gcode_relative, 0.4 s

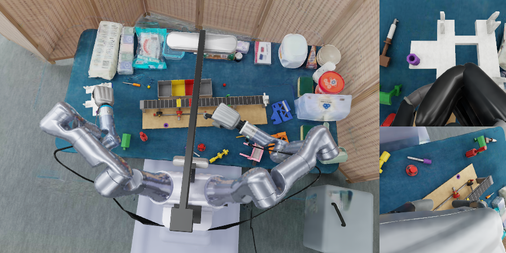R 298 -65 196, -7 57 -82, 35 78 51, 32, tips -12 98 120, -23 130 134, -28 81 85, -45 82 78, -63 85 73. L 360 416 147, 6 21 -98, 99 14 9, 6, tips -6 95 112, 14 110 142, 16 84 79, 34 89 74, 51 87 66. Camera -70 -10 1304, 29 3 -96, 9 -100 0

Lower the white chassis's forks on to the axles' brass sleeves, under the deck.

T1 G91 G1 X-10.6 Y54.8 Z13.7 A-1.3 B-8.3 C12.4 S29.6
T2 G91 G1 X-12.8 Y0.6 Z26.5 A-10.8 B-10.3 C-5.0 S0.0
